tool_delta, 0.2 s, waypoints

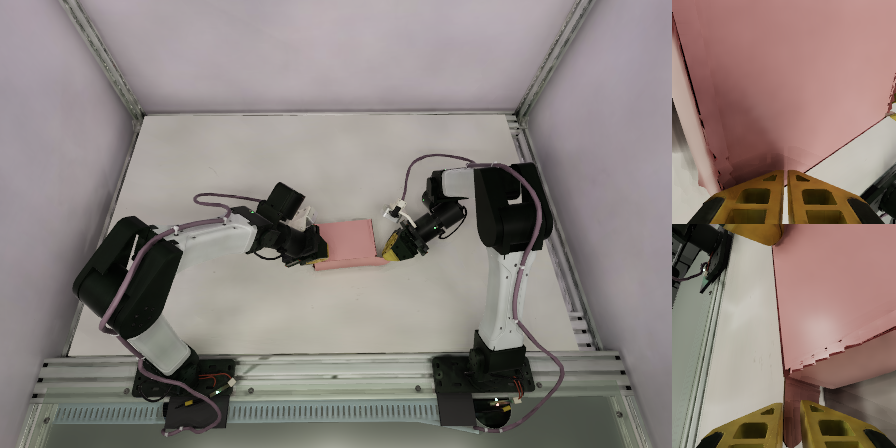R 120 812 373, -80 42 -42, 1 71 70, 7. L -28 800 364, 64 77 3, 77 -64 5, 0. Camera 852, 0 87 49, 100 0 0

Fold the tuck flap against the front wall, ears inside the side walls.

R491495504507506534499 L500500500500500500500
